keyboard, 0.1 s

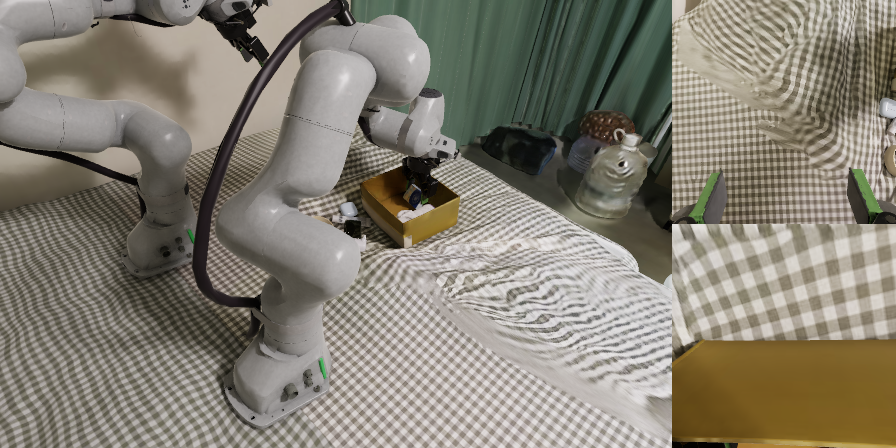R 244 757 1085, 5 99 14, 47 10 -88, 67. L -209 395 1184, 36 86 35, 65 4 -76, 87. Camera 808, 0 63 78, 100 1 0

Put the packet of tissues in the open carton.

R> d1 x40
